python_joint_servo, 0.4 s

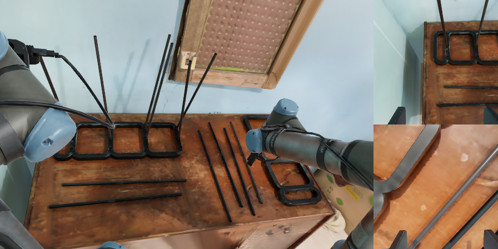R joints -85 -101 -119 -47 89 147, 499 -406 79, 1 -2 -100, -62 79 -3, 88. L joints -46 -54 -109 -85 73 40, 375 368 441, 49 2 -87, 0 -100 -2, 88. Camera -110 198 920, 67 -28 -69, -20 -96 20
right.servo_j([-1.484, -1.767, -2.084, -0.824, 1.548, 2.562])
right.gripper.move(0.088)
left.servo_j([-0.811, -0.935, -1.906, -1.479, 1.269, 0.699])
left.gripper.move(0.088)

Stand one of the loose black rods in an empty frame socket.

right.servo_j([-1.491, -1.796, -2.088, -0.809, 1.552, 2.640])
